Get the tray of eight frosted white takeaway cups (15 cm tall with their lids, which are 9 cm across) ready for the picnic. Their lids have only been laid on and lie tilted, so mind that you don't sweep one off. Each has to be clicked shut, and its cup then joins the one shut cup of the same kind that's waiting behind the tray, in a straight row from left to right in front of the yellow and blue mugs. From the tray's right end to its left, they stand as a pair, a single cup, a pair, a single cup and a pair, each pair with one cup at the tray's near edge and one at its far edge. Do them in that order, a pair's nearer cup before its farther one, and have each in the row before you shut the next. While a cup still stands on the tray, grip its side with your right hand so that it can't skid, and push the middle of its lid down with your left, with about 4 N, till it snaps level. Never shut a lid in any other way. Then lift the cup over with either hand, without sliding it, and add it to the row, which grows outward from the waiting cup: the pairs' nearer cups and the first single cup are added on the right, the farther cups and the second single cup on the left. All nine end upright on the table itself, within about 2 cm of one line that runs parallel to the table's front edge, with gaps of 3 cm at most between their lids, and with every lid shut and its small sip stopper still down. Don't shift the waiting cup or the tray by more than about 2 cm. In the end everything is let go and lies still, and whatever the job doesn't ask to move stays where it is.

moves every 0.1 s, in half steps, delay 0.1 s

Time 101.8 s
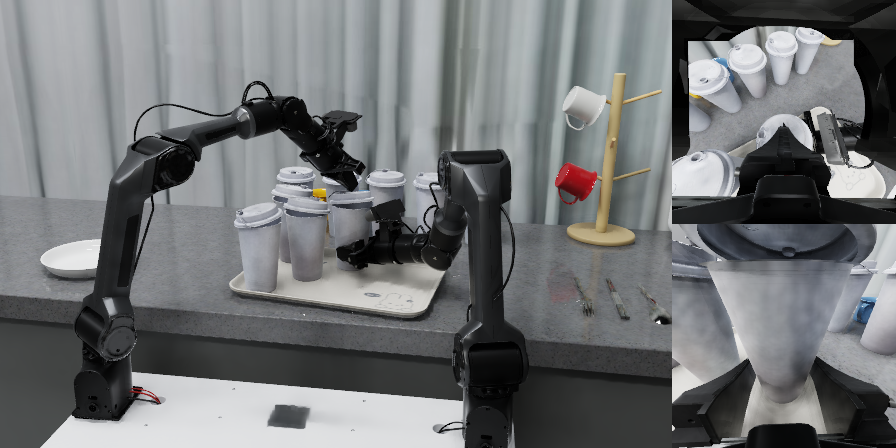C517 R507622585431522569571498571065 L507585585558568545563498422000

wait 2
L500504498498500502500
L499512496
L499512496
L500516498496500503500
L502514498
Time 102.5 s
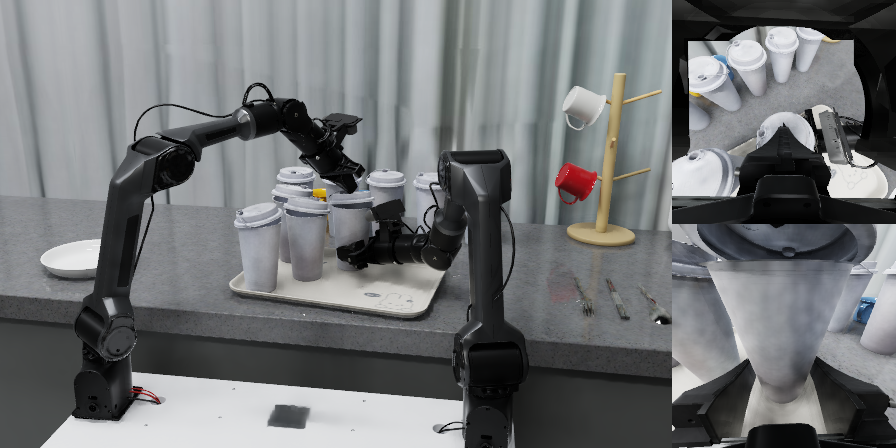C517 R507622585431522569571497571065 L507587585557569545563498422000

L502510498496500503500
L502514500
L502518498496500503500
L502518498
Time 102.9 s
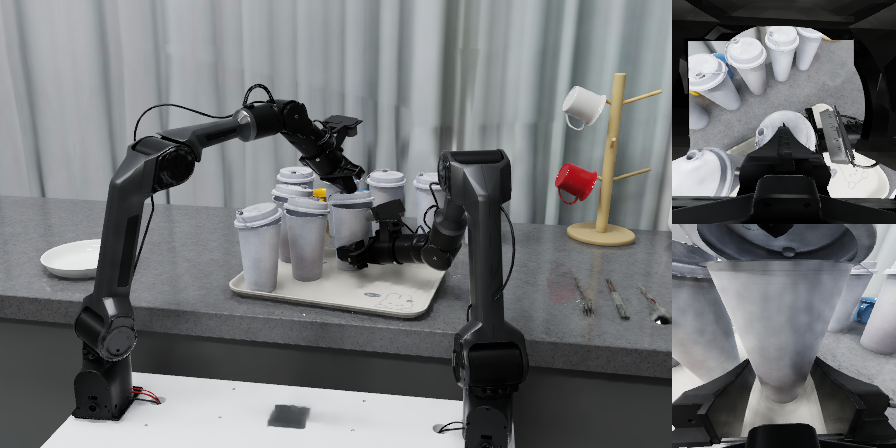C517 R507622585431522569571497571065 L507587585557569544563498422000

L500522498495500505500
L500526498493500505500
L500526498493500505500
L499532496493500507500
L497538496491500508500
L497538496491500508500
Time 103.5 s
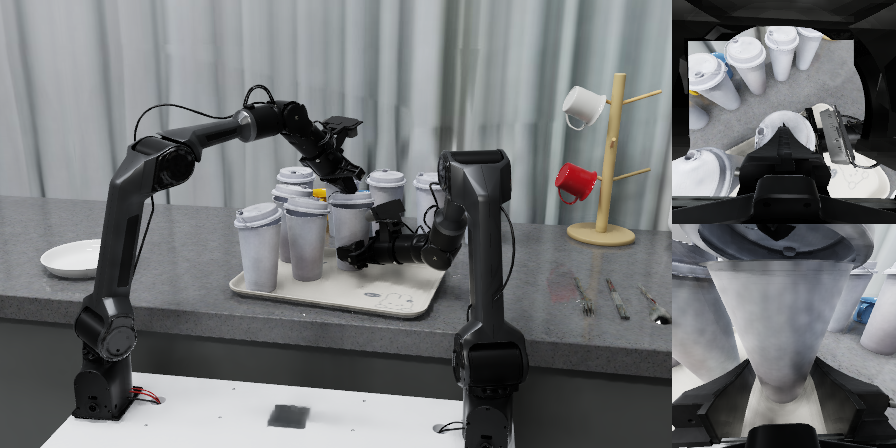C517 R507622585431522569571497571065 L507588585557569544563498422000

L497540496491500508500
L497546496490500510500
L495546497490500510500
L495550495488500511500
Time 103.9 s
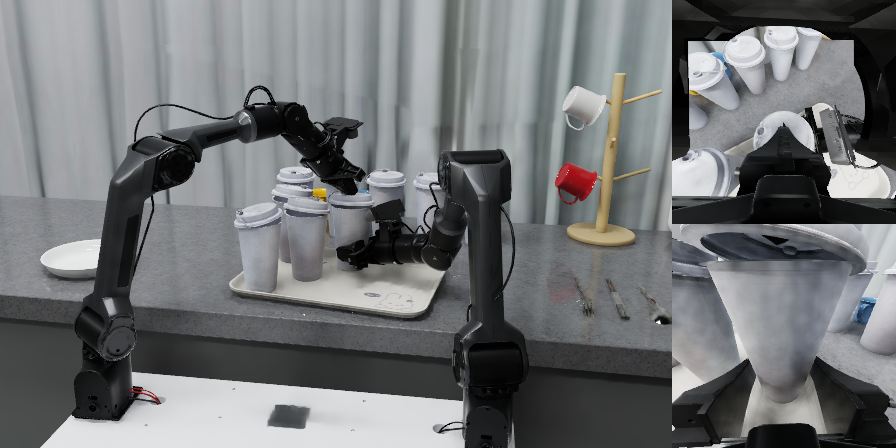C517 R507622585431522569570497571065 L507588585557569544563498422000

L495556495488500513500
L495550495488500511500
L495554495488500513500
L493560495486500513500
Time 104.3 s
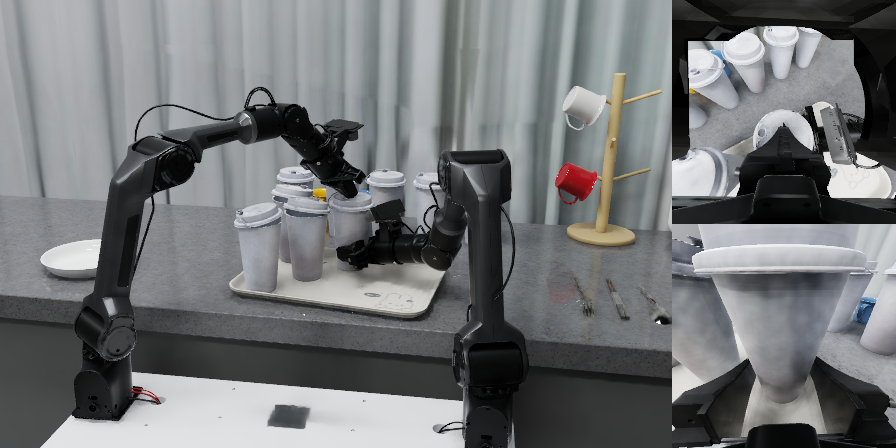C517 R507622585431522569570497571065 L507589585557570544563498422000

L495560495486500513500
L493566493487500515500
L493570493485500515500
L500500500500500500500
hold
L500510500
L500510500
L500504500498500502507
R502500498 L500498500500500500500
L493484495504500497500
L486468493505500495500
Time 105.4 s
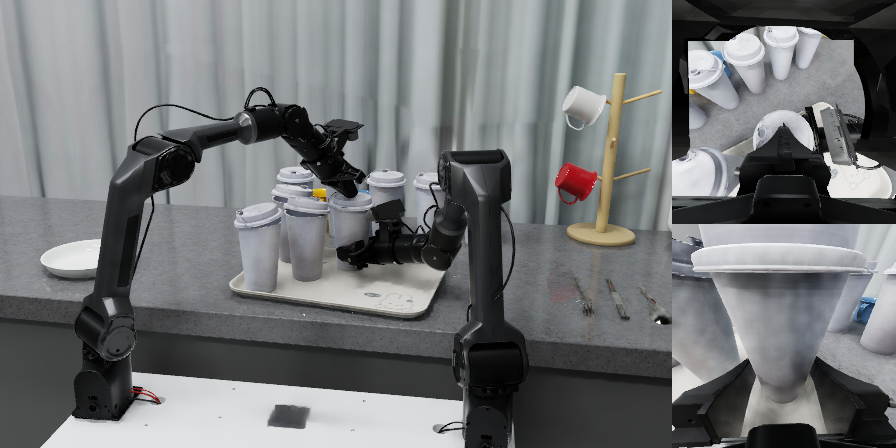C517 R507622585431522569571497571065 L507589585557569544563498422000

R499494496 L470446484508502490520
R500486498504500501500 L456430476511502485520
R500470498508500500500 L445430472511508485540
R500456500513500502500 L442436473507514486529
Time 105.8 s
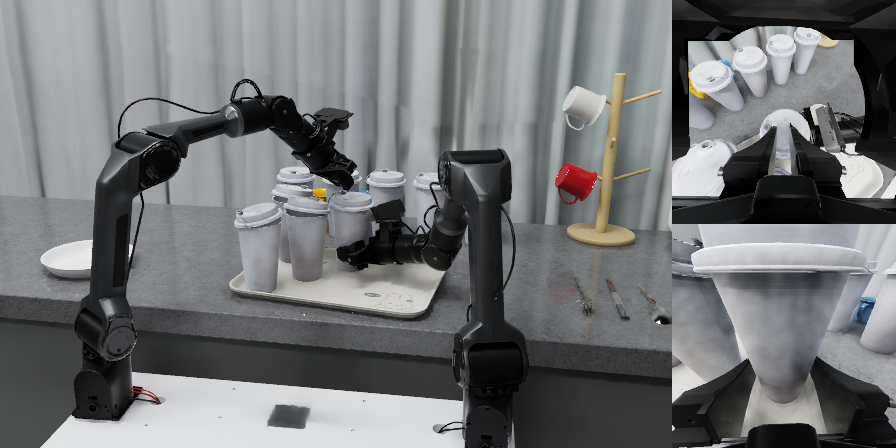C517 R508622584431522569571497571065 L501580581561563547561499421031

R502442502513498502500 L453454479504528489540
R505436505513498502500 L466470484500538492530
R515434513506490501500 L486494493500548492534
R529434523502484500500 L504510499500554490520
